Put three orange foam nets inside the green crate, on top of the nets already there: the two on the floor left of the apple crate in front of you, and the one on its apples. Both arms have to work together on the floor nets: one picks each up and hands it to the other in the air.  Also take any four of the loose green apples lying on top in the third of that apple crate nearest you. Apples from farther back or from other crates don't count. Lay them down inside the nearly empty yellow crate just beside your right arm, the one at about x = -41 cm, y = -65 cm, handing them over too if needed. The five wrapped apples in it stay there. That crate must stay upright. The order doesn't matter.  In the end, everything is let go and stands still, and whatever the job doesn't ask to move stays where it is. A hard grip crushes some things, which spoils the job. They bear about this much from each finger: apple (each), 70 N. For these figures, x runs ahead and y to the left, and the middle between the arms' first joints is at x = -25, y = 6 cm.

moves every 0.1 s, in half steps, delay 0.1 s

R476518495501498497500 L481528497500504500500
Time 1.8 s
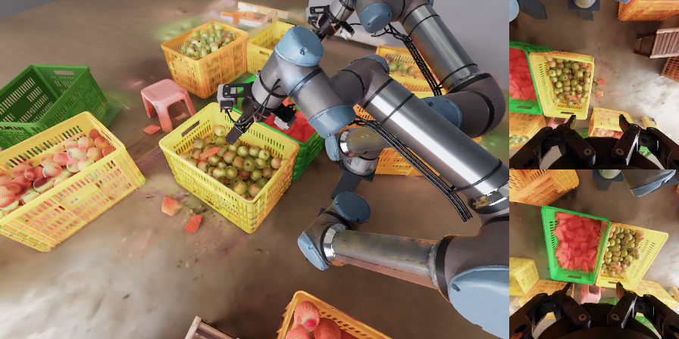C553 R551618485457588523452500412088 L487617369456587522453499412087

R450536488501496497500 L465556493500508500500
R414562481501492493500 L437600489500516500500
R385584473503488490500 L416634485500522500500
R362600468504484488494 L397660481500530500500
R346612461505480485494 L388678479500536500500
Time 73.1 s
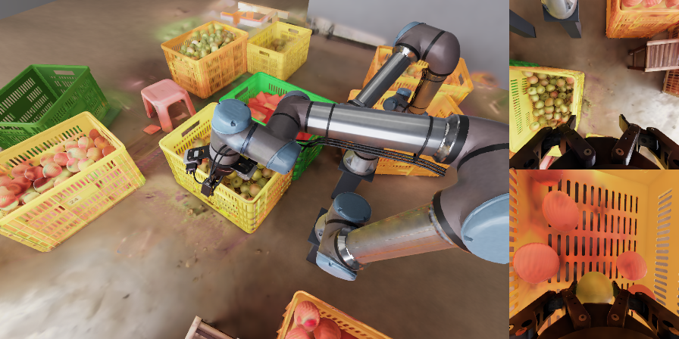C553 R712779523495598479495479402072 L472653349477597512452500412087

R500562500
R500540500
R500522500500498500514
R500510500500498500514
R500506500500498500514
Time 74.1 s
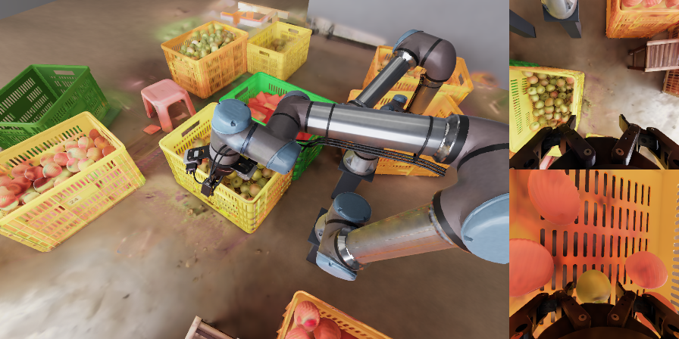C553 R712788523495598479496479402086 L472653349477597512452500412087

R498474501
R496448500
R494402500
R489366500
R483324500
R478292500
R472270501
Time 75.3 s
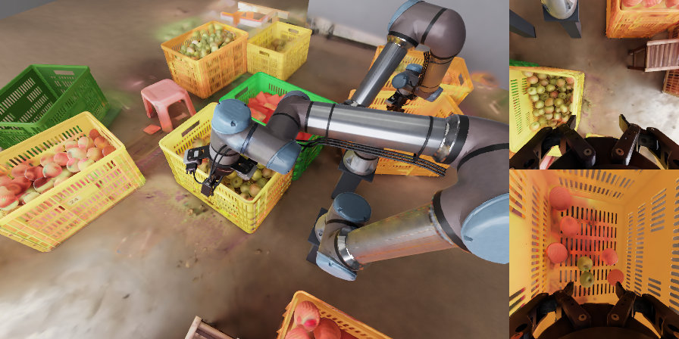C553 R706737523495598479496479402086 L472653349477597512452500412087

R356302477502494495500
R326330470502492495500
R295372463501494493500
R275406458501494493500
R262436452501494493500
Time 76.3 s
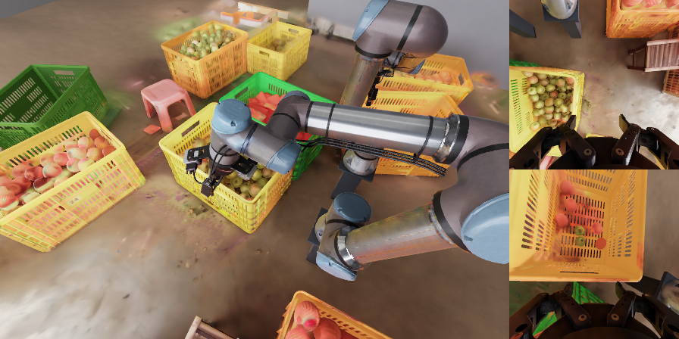C553 R648701513503598481502481402086 L472653349477597512452500412087

R258488415501494493500
R261490407501494493500
R265492400501494493500
R268492392501492493500
R271494384501492493500
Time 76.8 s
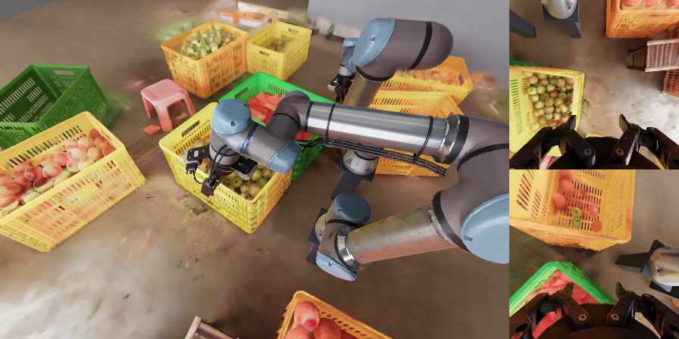C553 R611699501507598481504481402086 L472653349477597512452500412087

R274496376501492493500
R278498368501492493500
R282498362501492493500
R286498356501492493500
R290500350501492493500
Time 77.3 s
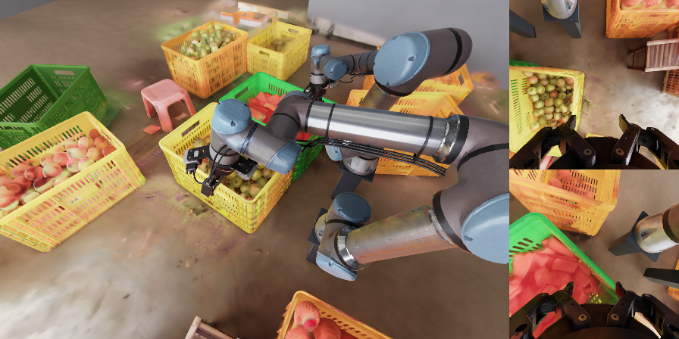C553 R577699483512598483508482402086 L472653349477597512452500412087

R294502344501494493500
R299504340502494495500
R299504336502494495500
R301504335502494495500
R300506333500492496500
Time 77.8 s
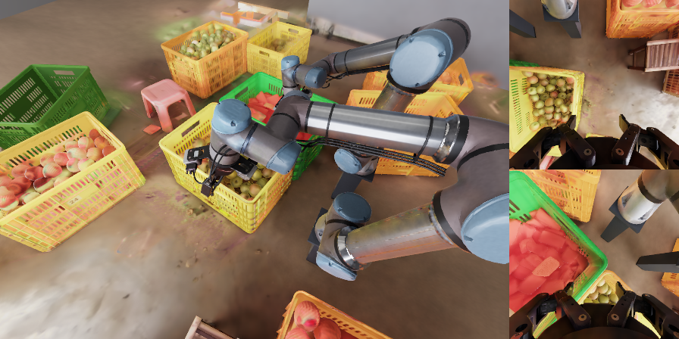C553 R546699461516597484511482402086 L472653349477597512452500412087

R302506332500492494500
R304518332500492494500
R306530333501494493500
R321570342501494493500
R335606351501494493500
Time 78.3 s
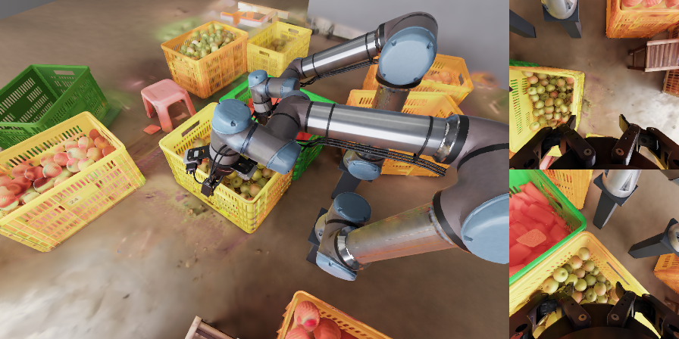C553 R516701437519597485514482403086 L472653349477597512452500412087

R372654377502494495500
R405692400500494496500
R443708430500494496500
R472712453500496496500
R491688471
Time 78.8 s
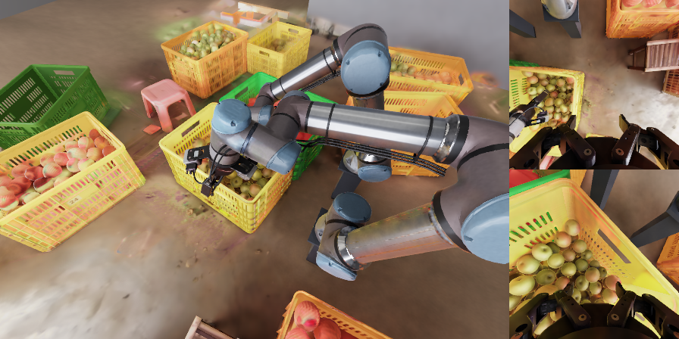C553 R498723420523596486516482403086 L472653349477597512452500412087

R503664481
R508616488
R508574493
R505542496
R504520498
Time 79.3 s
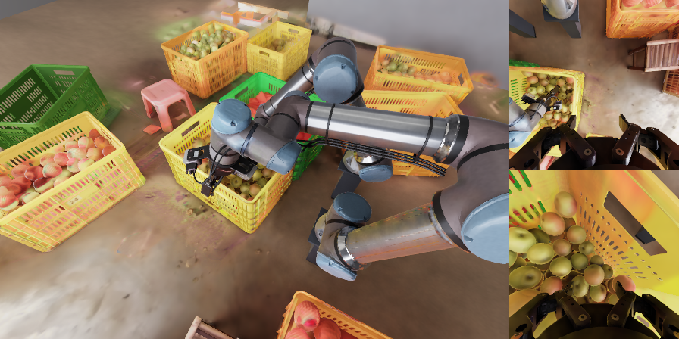C553 R497745417524596487517482403086 L472653349477597512452500412087

R502508499
hold
R500496500
R500494500
R500492500
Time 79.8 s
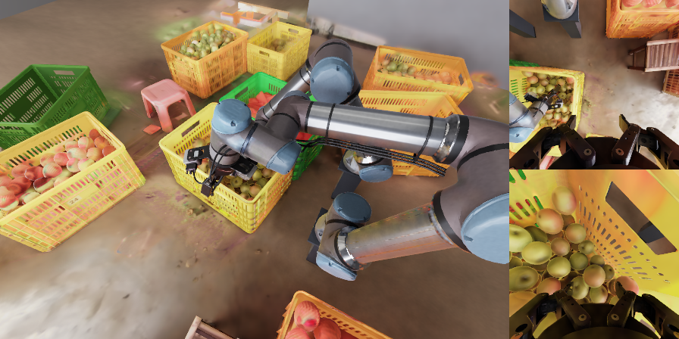C553 R498748417524596487517482403086 L472653349477597512452500412087

R500492500
R498492501
R498494501
hold
hold
hold
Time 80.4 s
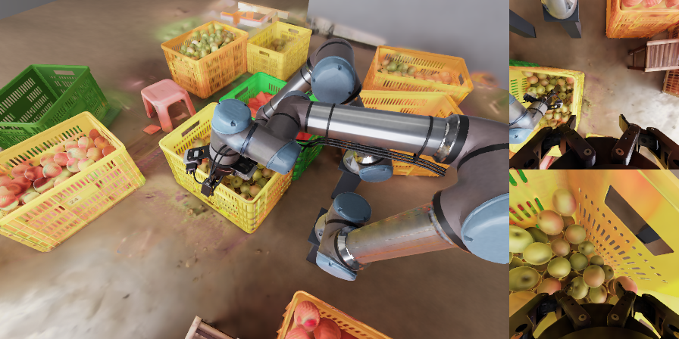C553 R497747417524596487517482403086 L472653349477597512452500412087

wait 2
R507532497
R515560494500498500500
R521582489
R527596487
R527596487
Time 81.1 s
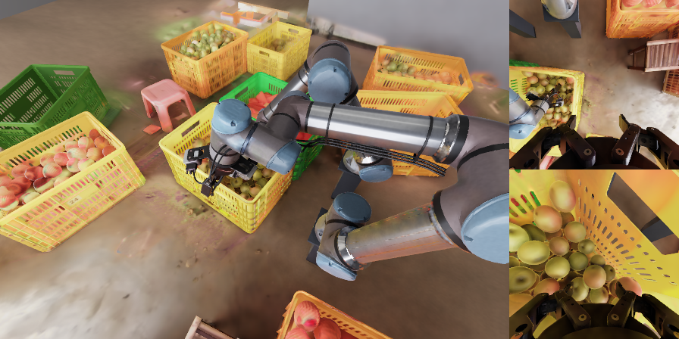C553 R498752416524596487517483403086 L472653349477597512452500412087

R527594487
R525586488
R523580488
R518560491500500500460
R514542492500500500460
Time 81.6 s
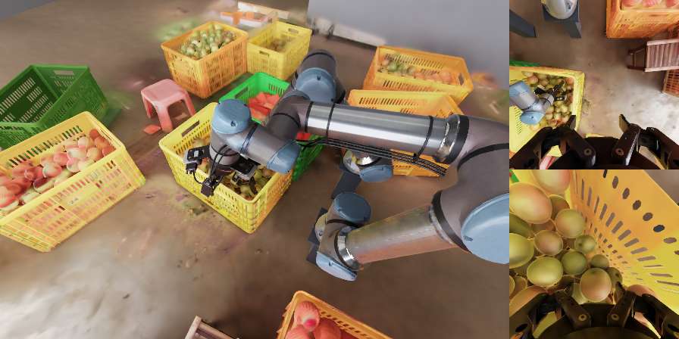C553 R501765415524596487518483403086 L472653349477597512452500412087

R510526494500500500460
R507514497
R506508498499500498460
R506500498499500498460
R503480501499500498460
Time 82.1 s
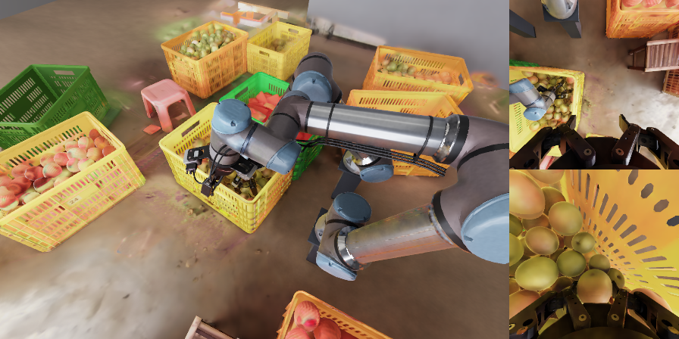C553 R502768414523596487518482403069 L472653349477597512452500412087

R497460503499500498460
R488418507
R479384513
R477344514504502505490
R481314512506504509490
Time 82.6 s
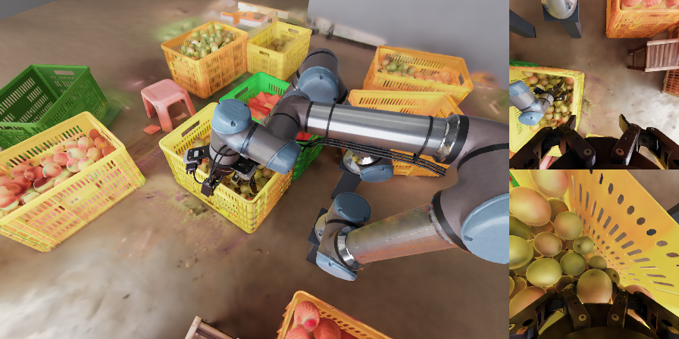C553 R501760414524596487518482403069 L472653349477597512452500412087

R489292509511506515490
R497278508512508519490
R516276517514510523490
R530276527515512526490
R557290550516512528490
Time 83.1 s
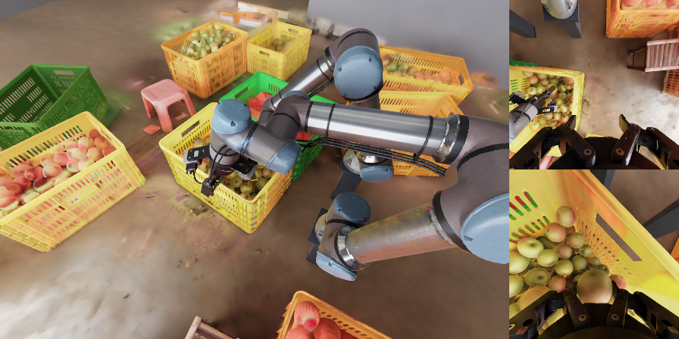C553 R499729416516598491516488402069 L472653349477597512452500412087

R577304572518512527490
R592338583514510524490
R600366591512508519490
R578410570507506512490
R556446546505504507490
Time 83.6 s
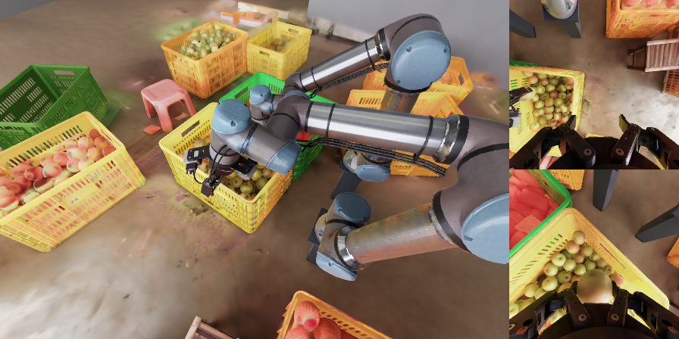C553 R510701426502600498511498401069 L472653349477597512452500412087

R532472526
R518488512
R509496507
R506500504
R503500501
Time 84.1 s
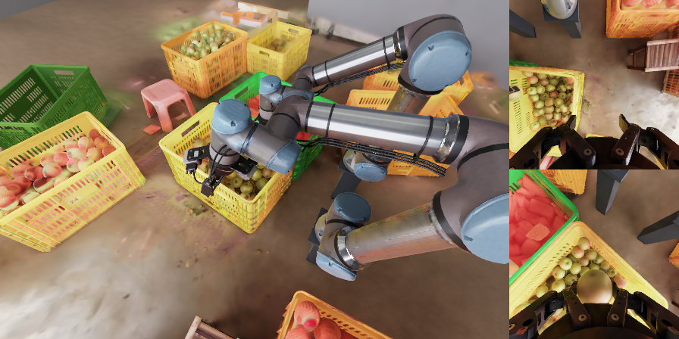C553 R515696431500600500510500400069 L472653349477597512452500412087

hold
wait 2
R530500525
R560500551
R604500589498502501490
R638500621
